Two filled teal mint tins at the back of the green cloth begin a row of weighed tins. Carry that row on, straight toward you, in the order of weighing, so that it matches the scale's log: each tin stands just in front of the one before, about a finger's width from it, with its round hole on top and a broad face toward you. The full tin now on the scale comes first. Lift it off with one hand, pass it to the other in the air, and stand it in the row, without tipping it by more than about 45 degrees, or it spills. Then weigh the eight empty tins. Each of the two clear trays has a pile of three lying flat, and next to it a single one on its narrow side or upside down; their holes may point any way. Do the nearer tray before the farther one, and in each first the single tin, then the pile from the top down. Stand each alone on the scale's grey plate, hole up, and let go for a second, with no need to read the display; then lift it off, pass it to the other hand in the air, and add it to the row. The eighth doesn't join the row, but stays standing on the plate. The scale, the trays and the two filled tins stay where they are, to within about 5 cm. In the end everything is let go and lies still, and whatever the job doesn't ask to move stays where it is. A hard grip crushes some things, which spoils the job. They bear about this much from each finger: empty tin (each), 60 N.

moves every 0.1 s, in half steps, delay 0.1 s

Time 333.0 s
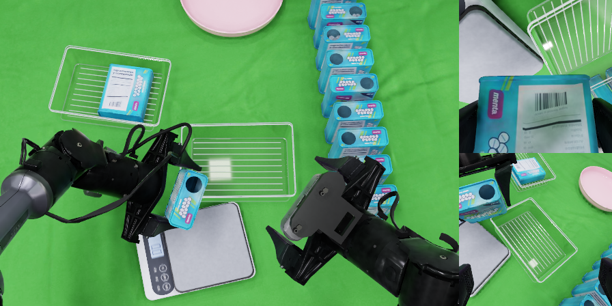C568 R518678309450561561557469577099 L483715318562579505529471591081

R488480495506494506500 L546530441452454463500
R488484493504494506500 L535542452456458469500
R490486495504496506500 L522550471469470480500
R490486495504496506500 L511550483483482489500
R492488496502496504500 L507534488492492496500
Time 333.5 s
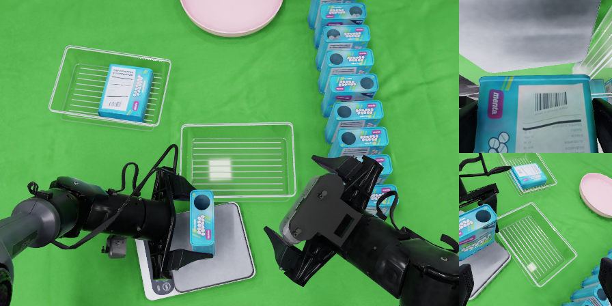C568 R517676309448560561555468577099 L489721309576565504497497600081

R494492498 L505518490
R496496498 L503508490
L503506490
L503506490
L503506488
L503506490
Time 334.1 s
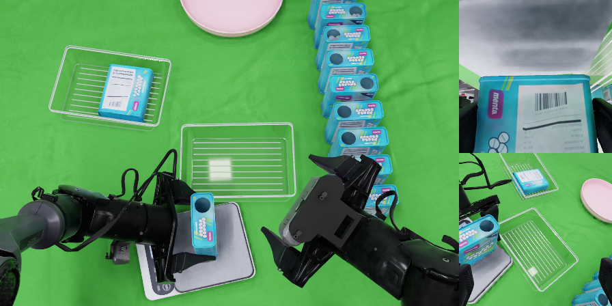C568 R516675308447559561555469578099 L490724309577564505495499600081

L500504494
hold
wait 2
L500510500
L500520500
L500528500
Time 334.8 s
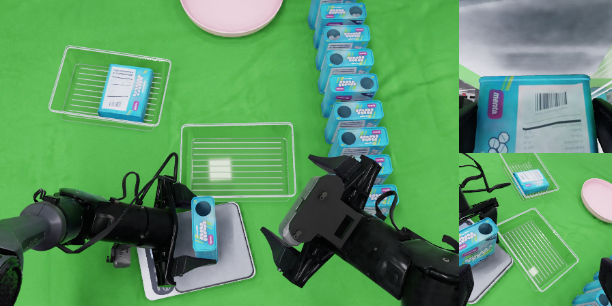C568 R516675308447559561555469578099 L490725307577564504495500600081

L500530500
L500520500
L500510502
L500502502500502500519
L500500500500502500519
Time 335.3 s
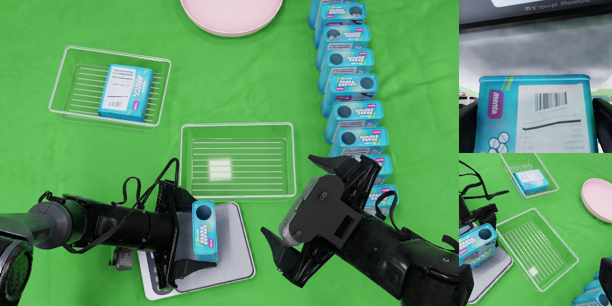C568 R516675308447559561555469578099 L490729307577564504495500600084

L500500500500500500512
hold
hold
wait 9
L500498500500500500494
L498498500500500500494
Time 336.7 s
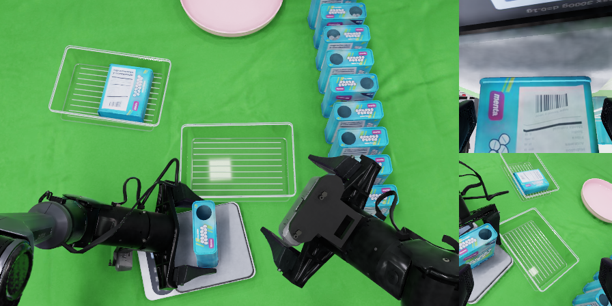C568 R516675308447559561555469578099 L490730307577564504495500600098

L500498500500500500488
L500500500500502500488
L500500500500500500488
L500498502500500500488
L500478502500500500488
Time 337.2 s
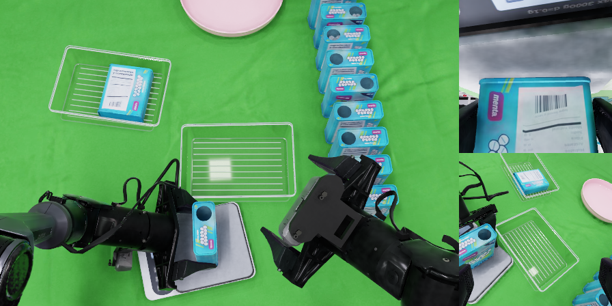C568 R516675308447559561555469578099 L490730307576564504495500600081

L500456500500500500494
L519422517514516503494
L538400532528532504494
R498500502 L558392541541550510504
R494502502502498498500 L568394540547560517500
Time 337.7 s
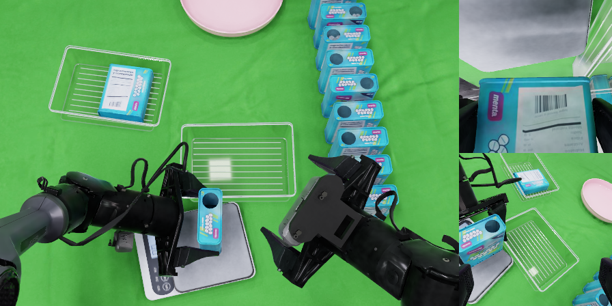C568 R516675308447559561555469578099 L493718311575566503506490599081

R477516509507490488500 L562404542547556523500
R461530514511484479500 L554414543547550527500
R461528514511484479500 L536432536539534522500
R469518508511486485500 L524448529529522518500
R482508505506492494500 L513474515516510509500
